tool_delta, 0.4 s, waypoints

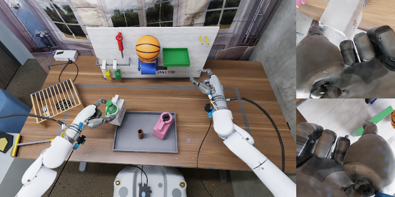R 227 622 505, -64 42 64, -71 0 -70, 45, tips -61 -132 236, -57 -186 238, -27 -138 139, -6 -140 136, 14 -147 129. L -175 674 341, 74 61 28, -36 1 93, 55, tips -66 124 239, -67 194 239, -27 136 142, -7 138 139, 12 145 130. Camera 853, -1 85 52, 100 1 0

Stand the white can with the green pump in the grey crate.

R500500500500500500503t500499500i500500500 L517467554510500507457i500499500
